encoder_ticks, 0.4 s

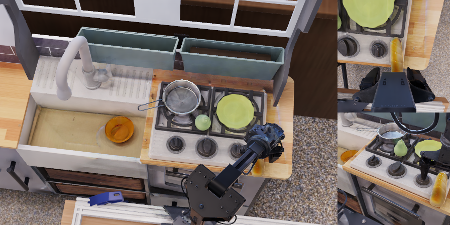R joints -33 0 35 4 55 -41, 219 -132 68, 2 3 -100, 10 -99 -3, 56. Camera -210 29 1257, 40 5 -92, 13 -99 0
1670,2046,2447,2092,2671,1578,56

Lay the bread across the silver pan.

1667,2062,2455,2081,2648,1575,56
